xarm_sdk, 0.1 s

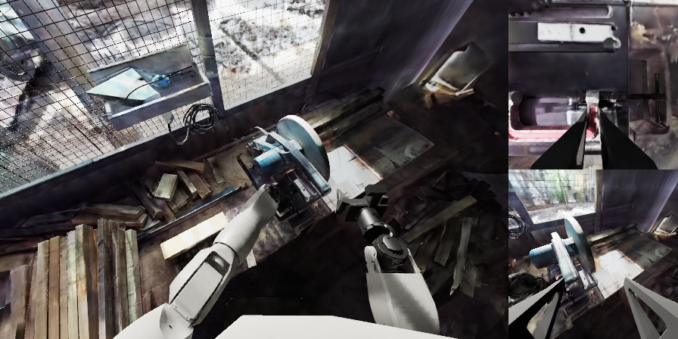R 452 -247 360, 94 1 -35, 0 -100 -1, 89. L 565 -77 16, 21 -40 -89, -87 -50 2, 16. Base. Camera 159 57 949, 54 1 -84, 0 -100 -1
right.set_servo_cartesian([452.3, -247.1, 359.6, -179.1, -69.7, -0.6])
right.set_gripper_position(842)
left.set_servo_cartesian([564.5, -77.5, 15.8, 178.9, -26.9, -59.5])
left.set_gripper_position(154)
base.move(0.0, 0.0, 0.0)

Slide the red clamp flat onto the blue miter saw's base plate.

left.set_servo_cartesian([567.9, -80.6, 15.0, 179.2, -27.3, -59.7])
left.set_gripper_position(0)
base.move(-0.2, 0.0, 0.0)
